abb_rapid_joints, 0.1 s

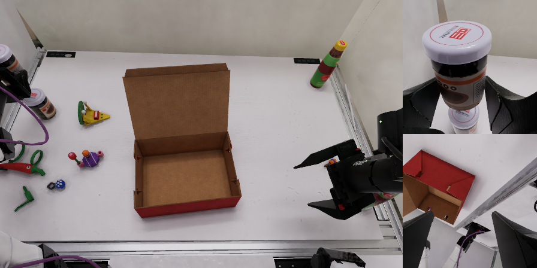R joints -9 57 62 -78 -17 62, 175 -252 192, 30 24 -92, -87 -32 -37, 81. L joints 27 102 48 60 22 -4, 475 481 201, 99 10 10, 10 -99 2, 60. Camera -1 5 702, 51 -4 -86, -2 -100 4
T_ROB_R: MoveAbsJ [-9.1,57.1,61.5,-78.4,-17.1,61.9], vmax, fine, tool0;
T_ROB_R: g_MoveTo 81.4;
T_ROB_L: MoveAbsJ [27.3,102.1,48.3,60.1,21.6,-4.0], vmax, fine, tool0;
T_ROB_L: g_MoveTo 59.8;

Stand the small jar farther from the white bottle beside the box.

T_ROB_R: g_MoveTo 81.8;
T_ROB_L: MoveAbsJ [27.3,101.6,47.6,63.5,21.4,-4.2], vmax, fine, tool0;
T_ROB_L: g_MoveTo 18.3;
